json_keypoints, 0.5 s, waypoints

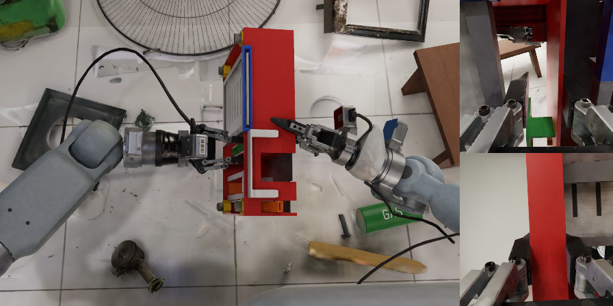R 419 -24 352, 33 92 22, 19 17 -97, 25. L 384 9 295, 1 -99 -15, -98 2 -21, 25. Camera 105 62 1183, 30 -1 -96, -2 -100 0
{"right": {"points": [379.1, -134.7, 325.6, 414.4, -28.2, 373.7, 422.8, -20.8, 330.6]}, "left": {"points": [382.7, 127.2, 313.2, 361.7, 9.1, 290.4, 406.0, 8.0, 299.9]}}

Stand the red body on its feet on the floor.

{"right": {"points": [380.4, -133.8, 330.3, 417.8, -25.9, 368.5, 421.8, -22.2, 349.0]}, "left": {"points": [381.3, 130.8, 305.6, 360.0, 13.2, 280.5, 404.9, 12.0, 289.5]}}
